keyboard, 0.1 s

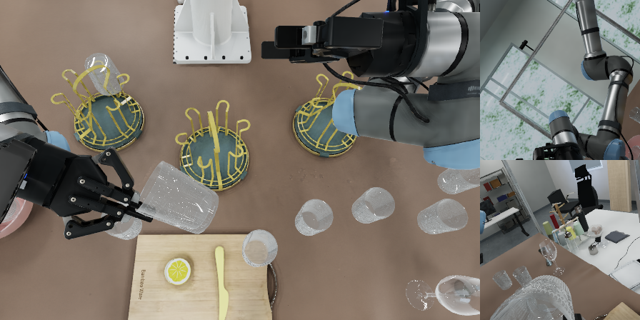R -105 431 109, 87 43 -24, -41 37 -83, 8. L 49 274 273, -100 0 -6, -3 82 57, 88. Camera 815, 6 91 41, 100 -7 0

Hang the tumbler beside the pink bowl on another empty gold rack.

R> d5 r15 w14 k3 q3 l3 x8 L> x1
